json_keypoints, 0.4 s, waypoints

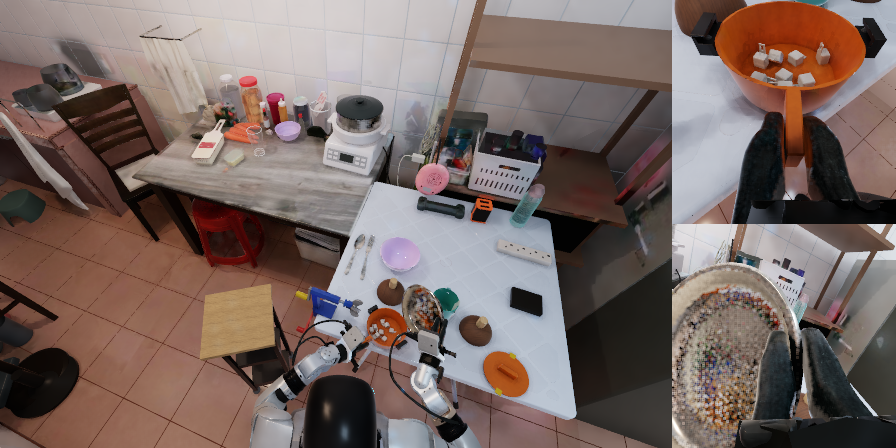R 285 -269 222, 90 -41 13, -43 -84 35, 8. L 283 -70 45, 47 -73 -49, -83 -56 3, 10. Camera -66 -7 1034, 65 4 -76, 4 -100 -2
{"right": {"points": [176.8, -219.8, 205.8, 291.2, -256.9, 216.9, 279.2, -280.4, 226.6]}, "left": {"points": [226.6, 17.8, 104.8, 270.9, -78.1, 45.9, 295.7, -61.4, 45.1]}}

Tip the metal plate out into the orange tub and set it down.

{"right": {"points": [147.1, -269.3, 199.8, 249.6, -319.9, 162.1, 239.3, -336.9, 162.1]}, "left": {"points": [226.8, 17.8, 104.6, 275.2, -75.3, 45.6, 291.9, -64.2, 45.1]}}
